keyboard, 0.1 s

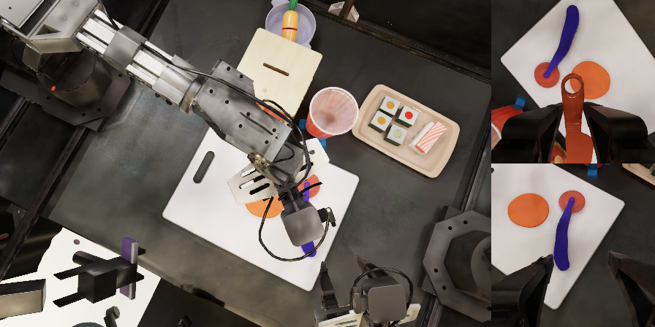R 169 569 -66, -13 67 73, 99 0 17, 57. L 62 561 77, 16 98 -10, -90 10 -43, 22. Camera 707, 0 98 19, 100 0 0

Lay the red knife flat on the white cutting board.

L> a5 f4 s2 e1 j1 x22
